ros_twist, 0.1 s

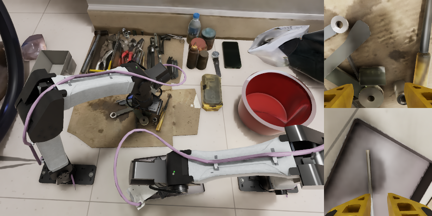R -13 39 64, 1 30 -95, 77 61 20, 17. L 253 74 57, 11 -5 -99, -25 -97 2, 53. Camera -83 -6 722, 46 4 -89, 4 -100 -2

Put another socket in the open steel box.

right_twist: {linear: {x: -0.002, y: -0.005, z: 0.041}, angular: {x: -0.04, y: 0.00, z: 0.00}}
right_gripper: {position: 0.018}
left_twist: {linear: {x: 0.003, y: -0.003, z: -0.014}, angular: {x: 0.02, y: -0.02, z: -0.01}}
left_gripper: {position: 0.054}
